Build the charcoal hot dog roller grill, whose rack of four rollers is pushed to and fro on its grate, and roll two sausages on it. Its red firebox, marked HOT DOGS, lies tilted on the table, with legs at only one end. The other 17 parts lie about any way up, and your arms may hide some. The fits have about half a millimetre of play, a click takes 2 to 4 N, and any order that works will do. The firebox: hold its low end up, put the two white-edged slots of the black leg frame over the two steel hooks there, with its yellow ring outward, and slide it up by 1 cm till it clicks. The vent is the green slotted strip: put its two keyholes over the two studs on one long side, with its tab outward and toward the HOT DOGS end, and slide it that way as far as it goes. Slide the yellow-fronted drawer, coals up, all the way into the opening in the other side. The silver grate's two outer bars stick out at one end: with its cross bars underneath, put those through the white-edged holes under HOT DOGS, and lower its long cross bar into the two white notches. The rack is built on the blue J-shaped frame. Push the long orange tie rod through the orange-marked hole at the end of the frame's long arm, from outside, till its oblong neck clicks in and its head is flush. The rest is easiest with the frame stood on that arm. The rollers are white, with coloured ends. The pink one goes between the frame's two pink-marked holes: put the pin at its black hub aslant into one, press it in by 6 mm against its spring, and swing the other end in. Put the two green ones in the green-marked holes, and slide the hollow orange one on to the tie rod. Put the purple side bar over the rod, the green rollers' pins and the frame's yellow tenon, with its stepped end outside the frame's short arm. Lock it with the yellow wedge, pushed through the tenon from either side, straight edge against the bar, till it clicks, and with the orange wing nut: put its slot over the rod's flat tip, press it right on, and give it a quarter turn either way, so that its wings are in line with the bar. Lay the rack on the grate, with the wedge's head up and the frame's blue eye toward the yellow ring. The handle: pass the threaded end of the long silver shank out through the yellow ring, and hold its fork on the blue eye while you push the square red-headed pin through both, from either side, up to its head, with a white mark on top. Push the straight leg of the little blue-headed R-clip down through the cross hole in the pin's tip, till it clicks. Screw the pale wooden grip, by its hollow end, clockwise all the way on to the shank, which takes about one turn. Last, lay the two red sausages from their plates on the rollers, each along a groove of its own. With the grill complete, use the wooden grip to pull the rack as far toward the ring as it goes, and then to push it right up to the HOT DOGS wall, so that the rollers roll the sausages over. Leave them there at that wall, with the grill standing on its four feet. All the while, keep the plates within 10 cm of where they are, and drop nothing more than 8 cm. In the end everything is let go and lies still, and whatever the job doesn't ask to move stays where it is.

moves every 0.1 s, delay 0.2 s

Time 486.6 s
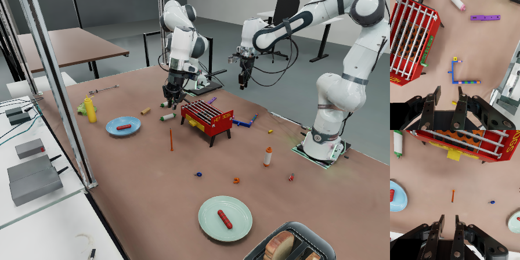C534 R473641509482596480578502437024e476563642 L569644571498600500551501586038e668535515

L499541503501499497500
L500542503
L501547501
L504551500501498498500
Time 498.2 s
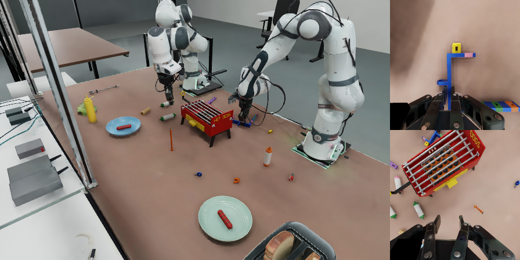C534 R471645533513598512504512401043e469563644 L574700568500600500550500587009e619544511

R522487511512521484500
R522486509512521484500
R523484509513520483500
R524481508514519483500
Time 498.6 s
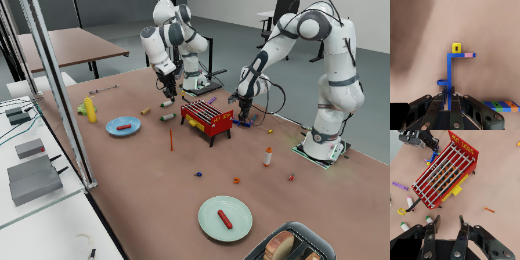C534 R475642539526595519483524404043e468563645 L574700568500600500550500587009e619544511

R524479507514519483500
R524478505514519483500
R524483504515518482500
R523488503515518482500
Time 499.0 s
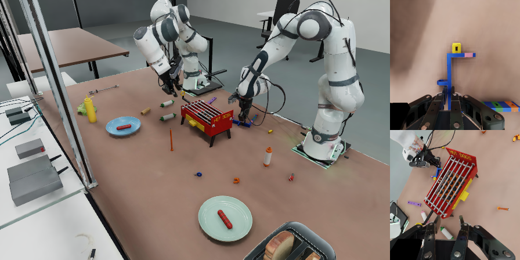C534 R479637544540588524466539414043e466563645 L574700568500600499550500587009e619544511

R522496501516517482500
R521502499516517482500
R520506498516516481500
R520507498516516481500
